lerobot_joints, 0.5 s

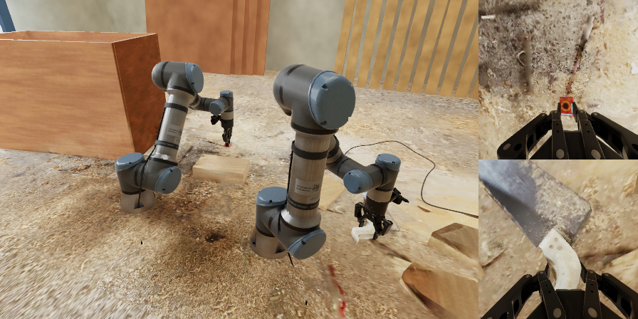R joints -130 -91 -140 -39 90 -4, 188 -631 22, 0 0 -100, -59 -81 0, 62. L joints -88 -126 -89 -55 90 -97, 675 187 21, 0 0 -100, 99 14 0, 28. Camera -758 -504 791, 80 34 -48, 39 -92 0
{"right_j1.pos": -129.5, "right_j2.pos": -91.1, "right_j3.pos": -140.4, "right_j4.pos": -38.6, "right_j5.pos": 90.1, "right_j6.pos": -3.6, "right_grip.pos": 71, "left_j1.pos": -88.5, "left_j2.pos": -126.3, "left_j3.pos": -88.7, "left_j4.pos": -55.3, "left_j5.pos": 89.9, "left_j6.pos": -97.1, "left_grip.pos": 31}

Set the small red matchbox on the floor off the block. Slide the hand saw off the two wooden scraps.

{"right_j1.pos": -129.6, "right_j2.pos": -91.1, "right_j3.pos": -140.4, "right_j4.pos": -38.6, "right_j5.pos": 90.1, "right_j6.pos": -3.6, "right_grip.pos": 100, "left_j1.pos": -88.5, "left_j2.pos": -126.2, "left_j3.pos": -88.4, "left_j4.pos": -55.6, "left_j5.pos": 89.9, "left_j6.pos": -97.2, "left_grip.pos": 78}
